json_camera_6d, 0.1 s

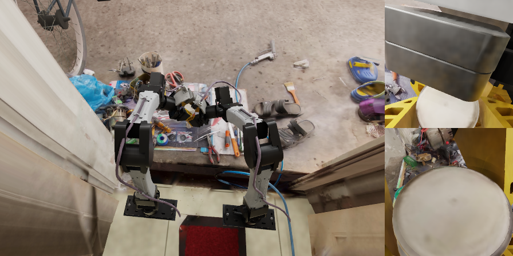R -13 -59 955, -89 9 44, 16 -85 51, 50. L -18 -81 918, 75 17 64, 22 85 -48, 49. Camera 924, 2 -50 -87
{"right": {"position": [-0.013, -0.059, 0.955], "rotation": [-0.422, -0.526, -0.739, 0.164, -0.846, 0.508], "gripper": 0.050}, "left": {"position": [-0.018, -0.081, 0.918], "rotation": [0.620, -0.507, -0.599, 0.223, 0.846, -0.485], "gripper": 0.049}}

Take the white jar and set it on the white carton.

{"right": {"position": [-0.011, -0.058, 0.956], "rotation": [-0.424, -0.525, -0.738, 0.165, -0.846, 0.508], "gripper": 0.008}, "left": {"position": [-0.018, -0.081, 0.918], "rotation": [0.620, -0.507, -0.599, 0.223, 0.846, -0.485], "gripper": 0.062}}
